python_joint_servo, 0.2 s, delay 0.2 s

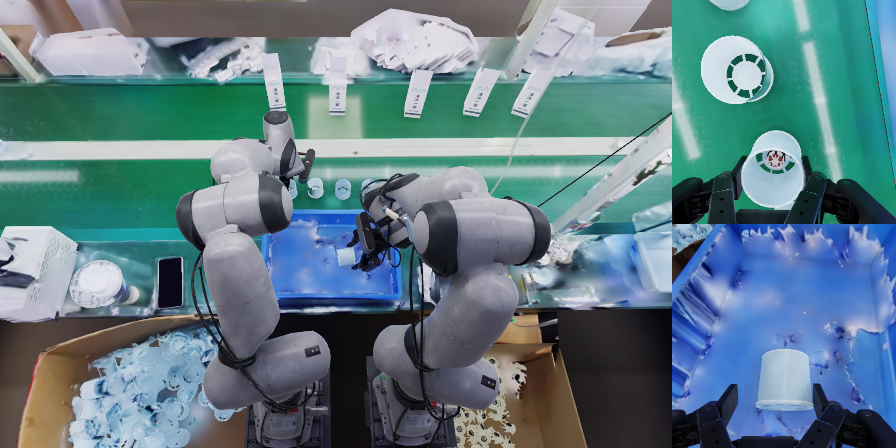R joints -22 18 26 -147 57 144 -149, 381 -30 47, -10 60 -79, 99 16 -1, 76. L joints 16 41 -16 -101 16 138 95, 651 185 42, -3 -1 -100, -97 24 2, 56. Camera -107 46 1220, 46 -2 -89, -2 -100 1
right.servo_j([-0.390, 0.308, 0.455, -2.572, 0.994, 2.515, -2.601])
right.gripper.move(0.076)
left.servo_j([0.280, 0.714, -0.284, -1.768, 0.275, 2.417, 1.662])
left.gripper.move(0.056)

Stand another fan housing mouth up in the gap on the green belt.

right.servo_j([-0.404, 0.399, 0.495, -2.531, 1.028, 2.574, -2.631])
left.servo_j([0.277, 0.737, -0.278, -1.760, 0.286, 2.454, 1.655])
left.gripper.move(0.016)
